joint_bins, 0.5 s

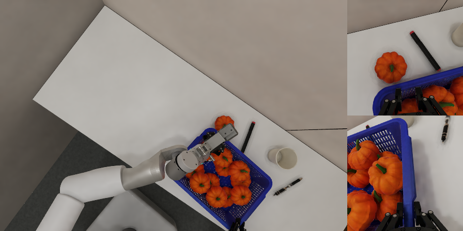R joints -4 24 -1 -122 65 46 -31, 463 -224 92, 78 21 -60, -4 -93 -37, 17. L joints -69 16 57 -63 -93 49 37, 661 41 137, 58 -27 -77, -24 -96 16, 23. Camera 566 191 1012, 6 5 -100, 63 -78 0

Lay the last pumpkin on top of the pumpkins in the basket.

128 131 129 129 129 129 132 0 117 115 131 166 135 125 113 84
